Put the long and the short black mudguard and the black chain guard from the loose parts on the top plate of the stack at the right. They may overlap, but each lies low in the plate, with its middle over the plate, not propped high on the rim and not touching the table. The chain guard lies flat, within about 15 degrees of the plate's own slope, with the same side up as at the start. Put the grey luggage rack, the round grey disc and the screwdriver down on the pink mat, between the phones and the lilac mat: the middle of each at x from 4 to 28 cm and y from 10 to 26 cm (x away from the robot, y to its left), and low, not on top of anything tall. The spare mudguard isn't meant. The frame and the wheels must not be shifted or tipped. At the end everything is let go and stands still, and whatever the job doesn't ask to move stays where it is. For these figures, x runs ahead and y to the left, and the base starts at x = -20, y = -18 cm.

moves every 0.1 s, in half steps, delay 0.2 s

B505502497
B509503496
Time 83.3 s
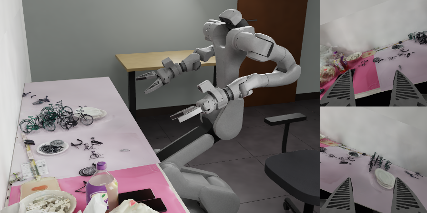C520 R470657760410533470459467585119e612613839 L514657638411534469479529593119e664624706 E500539

B514505495
B518507495
B520508494
B521508494
B521508494
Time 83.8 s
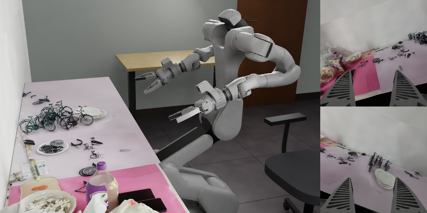C520 R469657759410533471460467586119e611613837 L511657636411534470479529594119e662624703 E500539

B521508494
B521508495
B521508495
B521508495
B521508494
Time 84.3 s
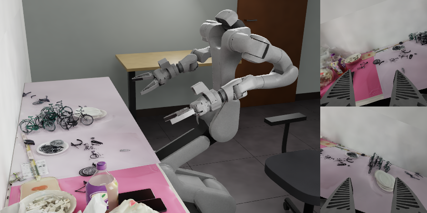C520 R465657756410533472462467586119e609613832 L505657633411534471481529594119e657624697 E500539

B521508494
B521508494
B521508494
B521508495
B521508495
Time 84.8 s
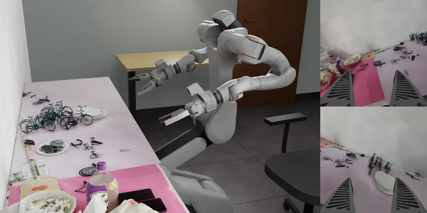C520 R461657753409533474463467587119e605613827 L499657629410534473482529594119e652624692 E500539

B521508495
B521508494
B522508494
B522508494
B522508494
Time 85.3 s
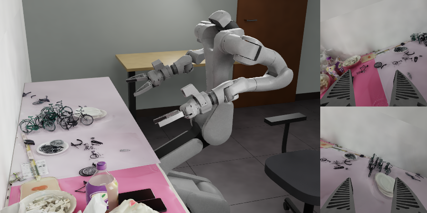C520 R456657750409533475464467587119e602613822 L493657625410534474484529594119e647624686 E500539

B521508495
B521508494
B521508494
B521508494
B521508495
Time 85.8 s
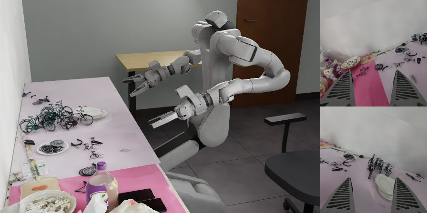C520 R452657747409533476465467588119e599613817 L488657622409534475485529595119e642624681 E500539

B521508495
B521508495
B521508494
B521508494
B521508494
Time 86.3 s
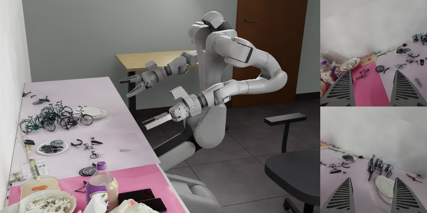C520 R447657744408533477467467588119e595613812 L481657619409534476486529595119e636624675 E500539

B521508494
B521508495
B521508495
B521508495
B521509494
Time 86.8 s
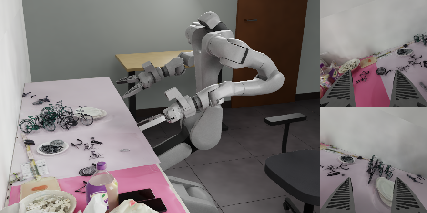C520 R443657741408533479468467589119e592613807 L475657615409534478488529595119e631624669 E500539

B521509494
B517507496
B512505498
B508503499
B505502499
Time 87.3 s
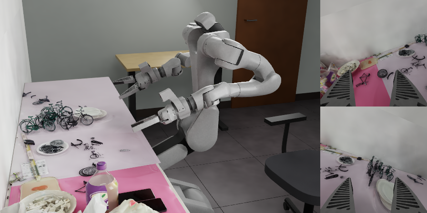C520 R439657739408533480469467589119e589613802 L469657612408534479489529595119e626624664 E500539

hold
hold
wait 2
R487506485500494498500 L491502504503510497500
R476510470501490496500 L482504508505518495500
R461510456505484495495 L466498513506526493495e471574403
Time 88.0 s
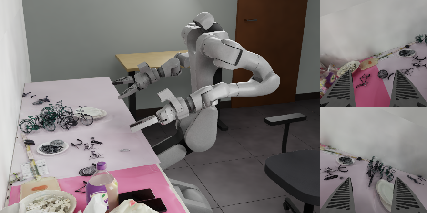C520 R438657738408533480469467589119e588613801 L468657612408534479489529595119e625624663 E500539

R453510446505480495495 L460496515506532491495e453588372
R449510443508476494490 L454494522505536489490
R451510444508476492490 L452494522505536489490
R452510442512474491490 L450496519503534486490
R452510442514472491490 L451498518501534486490
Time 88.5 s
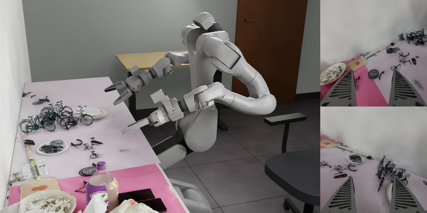C520 R431663727414541468454468583110e571626805 L462659615410543502514524596109e616640642 E500539

R453508444517470489490 L451498518497534485490
R458512443517468488490 L451502516494532482491
R461510448519468488490e339460521 L451502516492530482490e399450348
R463508455521470488490e345442516 L452502514490530481491e401428358
R465506463525470491490 L455508506486528480490
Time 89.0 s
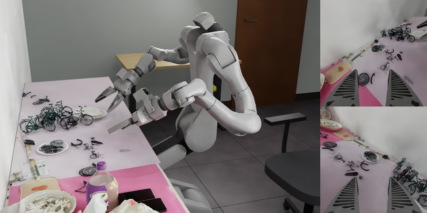C520 R423671710434557452428469562086e534632810 L450661621424557531548517586085e588646603 E500539

R462498467524468493491 L455506506484528480492
R462492471523470497490e385468474 L455502508482528481490e393402412
R457484472523470497492e393492457 L452498503479526485492e394390425
R460480466521470499490 L450500493476524486490
R462476467519470498492 L450494495476524488493
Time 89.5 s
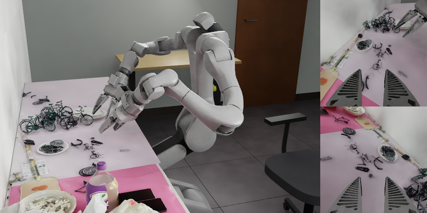C520 R422680701457575450410470532066e502621809 L441666628446573542572514568065e562627577 E500539

R471482467519468498490 L451488499475524492490
R472486469521468499492 L451484499475524494493e403404484
R477486468518468500490 L454484496474526496490e412410492
R479488466518468500493 L449476488473526500493
R486494470518468500490 L458480497475526501490
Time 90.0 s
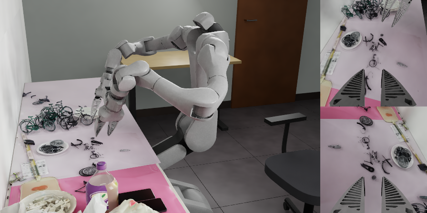C520 R420684695475586456404473502049e483619798 L435673633467586538587512548048e539607570 E500539

R488496471518466500492 L466488505478528499493
R490500473518466500491 L476496505480530499491e444444512
R489500475518466500495 L477494501481532502495
R491502477518464502500 L482490496483532502500
R493504478518464502500e457456453 L493500496482534500500e467444511
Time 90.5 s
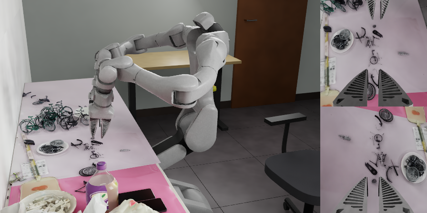C520 R419687690489594467407479470031e470614787 L430675633479594527596515522030e521595572 E500539

R494506480518464502500e459452454 L497498493485534501500
R484496478516464504500 L495492495487534501500
R488502481516464504500 L508506492488534499500
R495510485516462502500 L510502490490536500500
R497510487516464502500e474460453 L517504488493534496500
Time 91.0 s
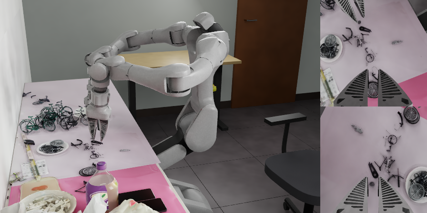C520 R419691686497598481422486440029e461607775 L430678633488597519598514490027e514584575 E500539

R494508488514470501500e475454457 L515500487495530497500
R485492484507476504500 L509496490496524499500
R489494487505482503500 L510500492496518499500
R495502497506486501500 L510502494498514498500
R497502497506486501500e488462479 L510500494498512498500e492472506
